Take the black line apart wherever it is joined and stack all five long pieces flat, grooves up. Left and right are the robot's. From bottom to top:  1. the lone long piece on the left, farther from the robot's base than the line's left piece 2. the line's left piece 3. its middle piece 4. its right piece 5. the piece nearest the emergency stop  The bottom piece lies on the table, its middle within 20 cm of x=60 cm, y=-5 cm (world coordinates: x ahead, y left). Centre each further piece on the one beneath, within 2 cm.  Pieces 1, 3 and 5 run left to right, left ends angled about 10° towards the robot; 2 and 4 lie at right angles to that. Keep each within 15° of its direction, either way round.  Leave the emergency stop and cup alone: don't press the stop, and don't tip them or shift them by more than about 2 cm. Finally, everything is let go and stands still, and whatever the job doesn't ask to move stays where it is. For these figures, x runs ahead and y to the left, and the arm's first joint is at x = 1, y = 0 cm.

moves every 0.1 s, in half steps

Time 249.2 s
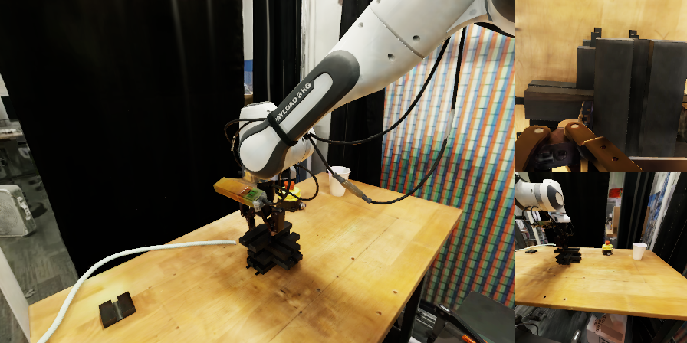C520 R501604393500600499428500570063e581479327

R526498480502508501490
R520488480
R518484480
R518486480
R518490480
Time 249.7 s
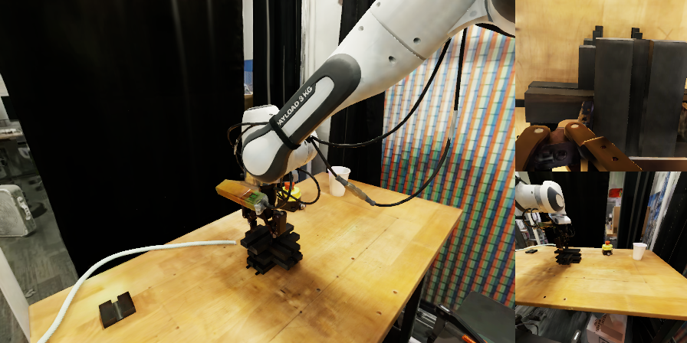C520 R502605393499600500429500571063e581479327

R518494480
R518496480
R518500480
R518502480
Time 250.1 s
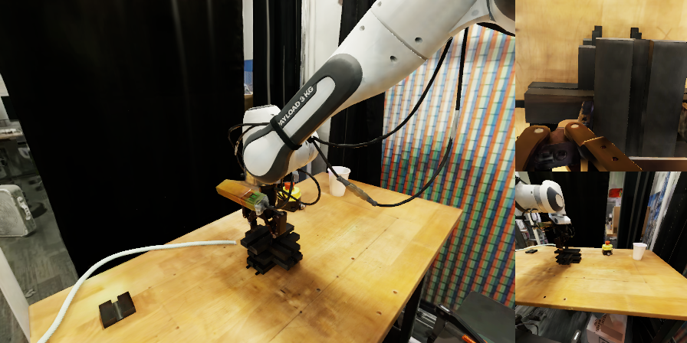C520 R502605393499600500429499571063e581478326

R518506480
R518506480
R518506480
R518506480
R518506480
R518506480
R518506480
R518506480
R518506480
R518488480
R518470480
R518462480
R518454480
R518468478
R520486478
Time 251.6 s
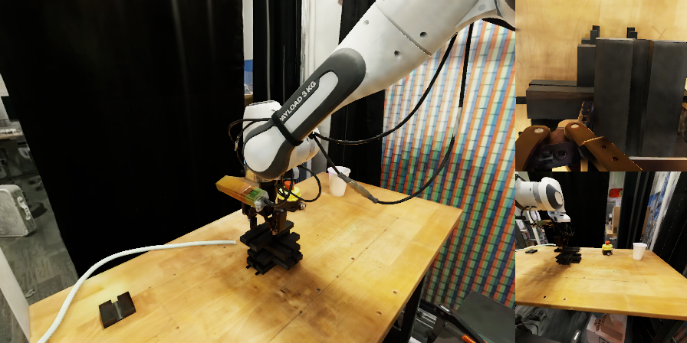C520 R501602393498600501430498571063e582478326

R520498478497502495490
R520506478497502495490
R515500483
R512496487
